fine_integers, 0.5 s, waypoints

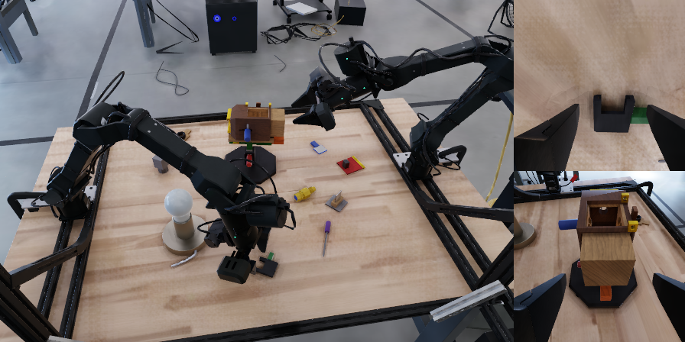R 105 -126 191, 15 86 -49, 98 -18 -1, 72. L -217 26 27, -8 -26 -96, 85 -52 7, 55. Camera -659 95 726, 72 -11 -69, -15 -99 0
10462,-12636,19149,-17400,-14444,-10039,7191,-21665,2648,2717,25623,14305,-2923,5494

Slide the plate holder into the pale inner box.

10456,-12627,19141,-17406,-14421,-10046,7208,-21745,2427,1797,25627,14300,-2909,1516
